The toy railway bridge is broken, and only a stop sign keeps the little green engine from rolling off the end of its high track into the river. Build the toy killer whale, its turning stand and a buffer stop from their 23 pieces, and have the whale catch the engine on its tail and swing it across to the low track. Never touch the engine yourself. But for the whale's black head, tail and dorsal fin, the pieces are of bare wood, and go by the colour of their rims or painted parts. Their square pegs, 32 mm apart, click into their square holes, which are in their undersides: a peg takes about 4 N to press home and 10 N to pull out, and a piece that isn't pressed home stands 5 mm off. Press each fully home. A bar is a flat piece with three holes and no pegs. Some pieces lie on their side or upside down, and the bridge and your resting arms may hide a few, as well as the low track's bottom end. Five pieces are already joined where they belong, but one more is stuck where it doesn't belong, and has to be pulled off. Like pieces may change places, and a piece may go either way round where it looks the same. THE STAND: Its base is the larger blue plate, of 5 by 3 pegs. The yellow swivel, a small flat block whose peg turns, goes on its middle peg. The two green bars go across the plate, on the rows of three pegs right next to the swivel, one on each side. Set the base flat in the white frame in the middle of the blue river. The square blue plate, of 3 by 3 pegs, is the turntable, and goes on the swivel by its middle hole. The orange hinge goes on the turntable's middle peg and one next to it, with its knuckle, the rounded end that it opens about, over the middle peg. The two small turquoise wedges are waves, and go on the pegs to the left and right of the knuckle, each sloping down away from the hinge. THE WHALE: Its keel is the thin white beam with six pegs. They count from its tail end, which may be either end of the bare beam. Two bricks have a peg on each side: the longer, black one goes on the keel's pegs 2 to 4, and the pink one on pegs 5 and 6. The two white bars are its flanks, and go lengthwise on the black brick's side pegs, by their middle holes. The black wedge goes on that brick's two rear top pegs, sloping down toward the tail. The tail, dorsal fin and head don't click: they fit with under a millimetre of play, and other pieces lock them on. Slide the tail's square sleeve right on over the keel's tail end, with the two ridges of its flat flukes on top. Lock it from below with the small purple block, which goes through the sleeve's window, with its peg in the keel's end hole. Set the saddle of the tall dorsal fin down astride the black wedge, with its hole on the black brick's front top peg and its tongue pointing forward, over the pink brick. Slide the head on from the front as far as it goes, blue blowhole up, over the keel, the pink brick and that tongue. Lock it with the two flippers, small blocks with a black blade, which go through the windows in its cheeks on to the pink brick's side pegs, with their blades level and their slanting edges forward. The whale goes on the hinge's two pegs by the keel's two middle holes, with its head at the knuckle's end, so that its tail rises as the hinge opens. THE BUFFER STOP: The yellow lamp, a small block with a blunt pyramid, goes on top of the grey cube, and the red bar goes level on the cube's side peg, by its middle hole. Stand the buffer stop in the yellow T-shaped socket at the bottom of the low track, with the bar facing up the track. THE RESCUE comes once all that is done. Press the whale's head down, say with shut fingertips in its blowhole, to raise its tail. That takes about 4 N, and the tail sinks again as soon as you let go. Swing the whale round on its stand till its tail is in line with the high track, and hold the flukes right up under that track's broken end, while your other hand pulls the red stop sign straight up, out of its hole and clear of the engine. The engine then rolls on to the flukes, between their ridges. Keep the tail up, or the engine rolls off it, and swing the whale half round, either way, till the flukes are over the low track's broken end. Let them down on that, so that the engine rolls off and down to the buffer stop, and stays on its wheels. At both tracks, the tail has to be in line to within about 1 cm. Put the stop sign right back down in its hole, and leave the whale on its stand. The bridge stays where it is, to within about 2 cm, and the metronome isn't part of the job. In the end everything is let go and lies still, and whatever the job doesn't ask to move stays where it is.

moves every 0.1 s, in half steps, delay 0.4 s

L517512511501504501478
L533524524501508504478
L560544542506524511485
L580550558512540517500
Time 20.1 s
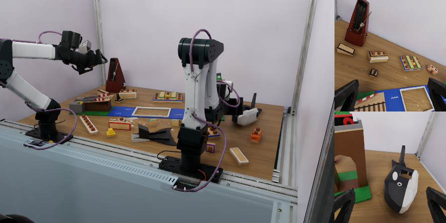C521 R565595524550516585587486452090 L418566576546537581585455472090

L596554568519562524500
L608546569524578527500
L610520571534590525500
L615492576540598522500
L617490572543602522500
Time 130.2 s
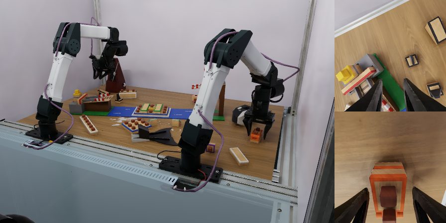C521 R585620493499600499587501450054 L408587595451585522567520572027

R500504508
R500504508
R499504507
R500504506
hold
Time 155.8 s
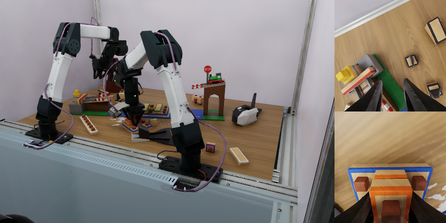C521 R462618518500600502442499581035 L408587595452585522567519572027

R500430500
R499402501
R511400503503514503518
R528406500503528503518
R542424499503544503512
R551436505503558503500
R554448511503568503500
R551456511504572504500
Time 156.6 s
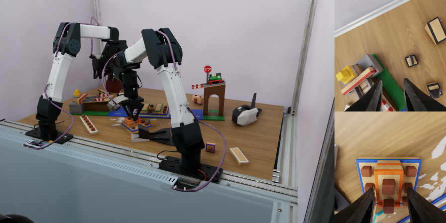C521 R462611519501600501442500582046 L408587595452585522567519572027

R547462509504574504500
R545466508504576504500
R547472504501580504500
R551478499500582503500
R549480498500586503500
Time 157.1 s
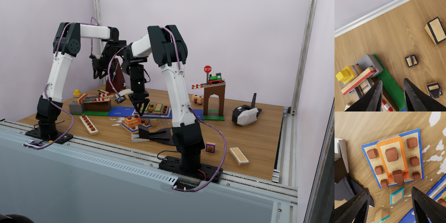C521 R469605520502600500466501594052 L408587595452585522567519572027

R548478499501586504500
R545476499503588503500
R547476501504590504500
R545478502504592504500
R545478502504592504500
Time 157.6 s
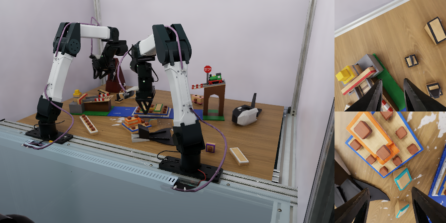C521 R477604522501600500514500599052 L408587595452585522567519572027

R545478502504592504500
R545478502503592506500
R547478504504594504500
R547478504504596504500
R550480504504600504500
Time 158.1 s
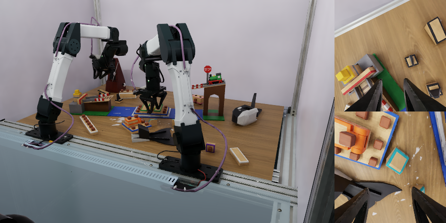C521 R485604523502600499559500581052 L408587595452585522567519572027

R551480505503604506500
R555482506504606504500
R555482506504604504500
R552488506504596504500
R550490506504590504500
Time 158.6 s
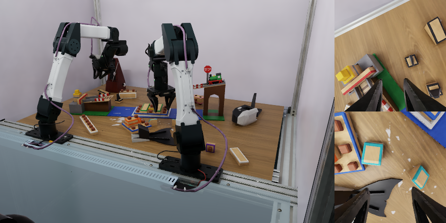C521 R492604524502600498589499545052 L408587595452585522567519572027

R547498506506580506500
R543504508506572506500
R528518508507554504500
R519528510507538504500
R507520510507522504500
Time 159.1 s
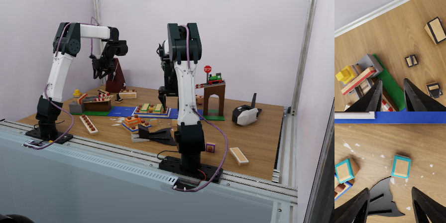C521 R503605526502600497599498490052 L408587595452585522567519572027

R503508511507514504500
R502498513506510503500
R502498510506508503500
R503498506504508501500
R503498506503508503500
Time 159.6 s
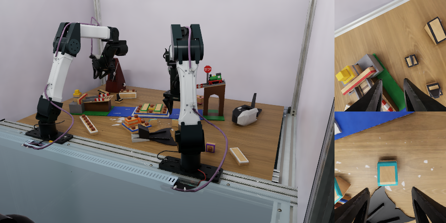C521 R509610526500600497592499462052 L408587595452585522567519572027

R503496503501506501500
R503496500
hold
hold
hold
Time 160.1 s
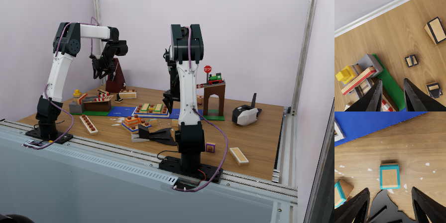C521 R508610527500600499591500459052 L408587595452585522567519572027

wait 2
R497508500501492501500
R493520502503484500500
R493530502503484500500
R494534503501486499500
R496528507503488500500
R496528507503490500500
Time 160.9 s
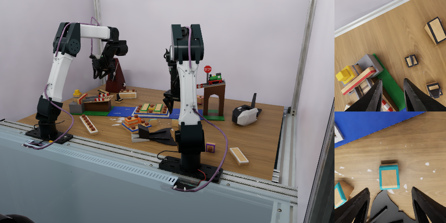C521 R509610527499600499591500458052 L408587595452585522567519572027

R497530506500492500500
R497532503499492499500
R496528504499494499500
R496532501497494500500
R497534500496494499500
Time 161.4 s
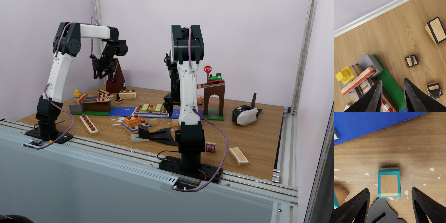C521 R509614527499600501592501461052 L408587595452585522567519572027

R496530499496494499500
R496524499496494499500
R497520497497494500500
R497516497497494500500
R497516497496494499500
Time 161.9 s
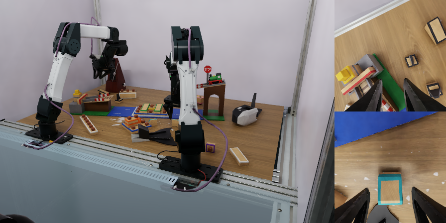C521 R509617528499600502592502462052 L408587595452585522567519572027

R496514499496494499500
R497514500497494500500
R497510500
hold
hold
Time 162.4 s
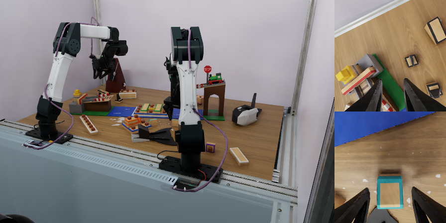C521 R509618528499600501592501462052 L408587595452585522567519572027

hold
hold
hold
hold
hold
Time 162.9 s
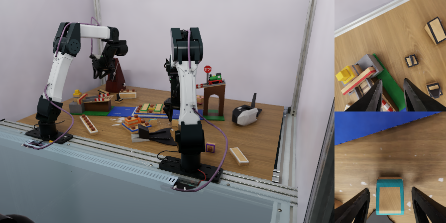C521 R508620528499600500593501464052 L408587595452585522567519572027

R500500500500500500466
R500498500500500500466
R500498500500500500478
R500498500500500500488
R500498500500500500488
R500498500500500500488
R500480500
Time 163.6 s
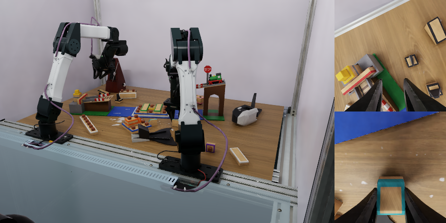C521 R508620528499600500593501464030 L408587595452585522567519572027

R501462499
R490436499500496500490
R479412502501492499490
R448404508506476500490
R425408505506462500490
R412424498504448499490
R409438495501442499490
R412450498501436499490
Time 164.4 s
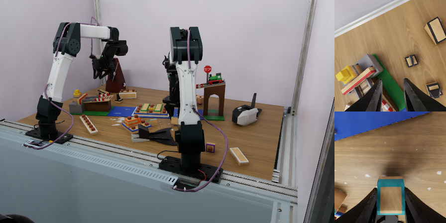C521 R506615528499600498594500467030 L408587595452585522567519572027

R414458500500434497490
R417470500499432496490
R419476500499434496490
R424478498499438496490
R426476501499440496490
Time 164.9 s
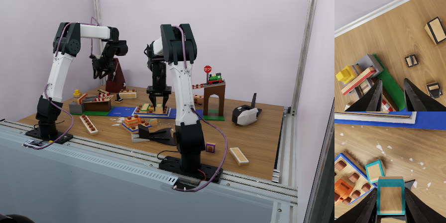C521 R488604528498600501600502500030 L408587595452585522567519572027

R422482502499444496490
R415490501499446496490
R435518501499460496490
R458544501499472496490
R486554503500486497490
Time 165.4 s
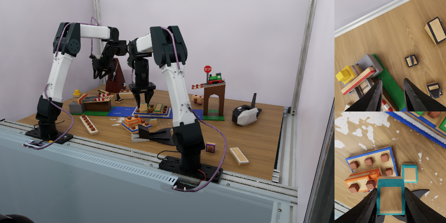C521 R472601528499600500593501536030 L408587595452585522567519572027

R499556510
R503540511
R500522514
R502510513
R503506511
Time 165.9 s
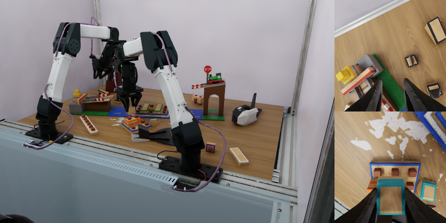C521 R459606527500600498581501558030 L408587595452585522567519572027

R506506508
R506506508
R506506506
R506504503
R504500501
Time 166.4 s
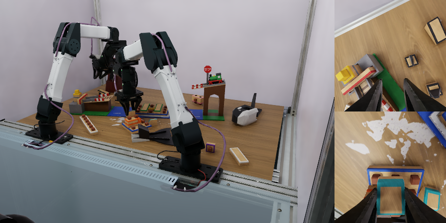C521 R458610527499600499581501559030 L408587595452585522567519572027

hold
hold
R504500501
R506502500499502499490
R507504501
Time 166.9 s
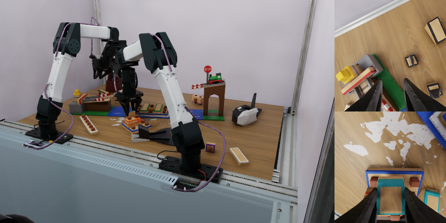C521 R458611528500600499580501559030 L408587595452585522567519572027

R507504501499504499490
R508506500
R508508500
R508510497499504499490
R507508501
R504506501
hold
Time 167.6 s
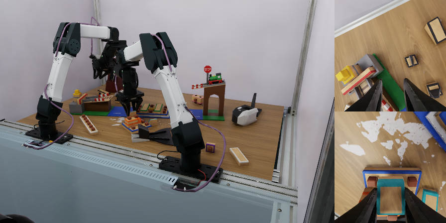C521 R459611528500600499581500559031 L408587595452585522567519572027

hold
hold
hold
R499498499497504500490
hold
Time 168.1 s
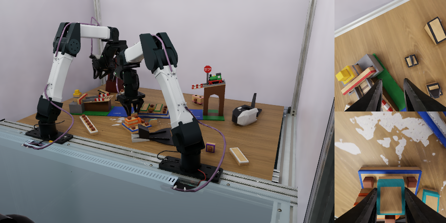C521 R460613528501600499581500558031 L408587595452585522567519572027

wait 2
R499496499
R497496500
R497496500
R497496500
R497496500
R497496500
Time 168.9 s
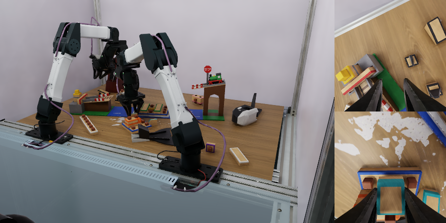C521 R461613528501600498582500557031 L408587595452585522567519572027

R497498500
hold
hold
R497498500
R496498499499498501490
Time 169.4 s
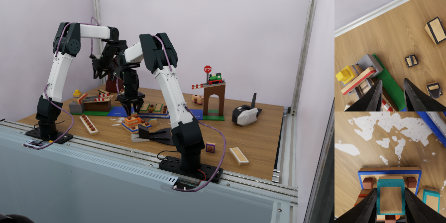C521 R460613528501600498582500557031 L408587595452585522567519572027

R496498499
R497498497
R499502496
R499502496
R500502497
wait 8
R500506500499500499490
R501510499
R501514499497500497490
R501514499
R501512499
R500508500
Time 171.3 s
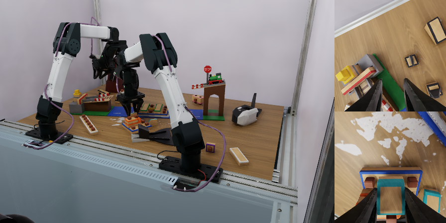C521 R460613528501600497582501557031 L408587595452585522567519572027

R501504499
R501504499
R503504500
R501504499
R501504499
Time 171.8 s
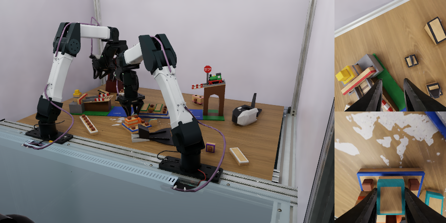C521 R460614528502600496582501557031 L408587595452585522567519572027

R501504499
R503504500
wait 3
R504516496499500499490
R506528494
R507536490494500497490
R508542486491500494490
R508540486490500493490
R508540486490500493490
R510538487490502493490
R510538487491502494490
R506520494497502497490
